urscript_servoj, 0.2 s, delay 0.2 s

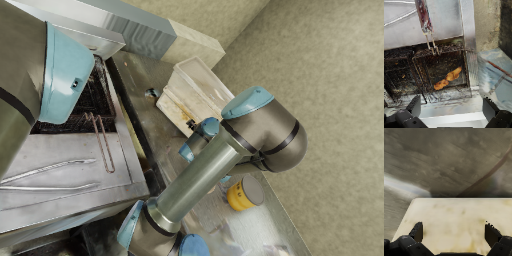R joints 51 -62 126 -197 -95 6, 558 -551 75, 48 -49 -73, 72 70 0, 88. L joints 73 -126 112 -104 -82 -15, 380 311 418, 47 1 -88, -3 100 0, 88. Camera -49 207 776, 53 -61 -58, -23 -77 60
servoj([0.8939, -1.0866, 2.1909, -3.4366, -1.6627, 0.1010]) # right
rq_move(0) # right
servoj([1.2784, -2.1939, 1.9629, -1.8213, -1.4344, -0.2703]) # left
rq_move(0) # left

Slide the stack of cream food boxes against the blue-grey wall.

servoj([0.7570, -1.0226, 2.0562, -3.3610, -1.4214, -0.1581]) # right
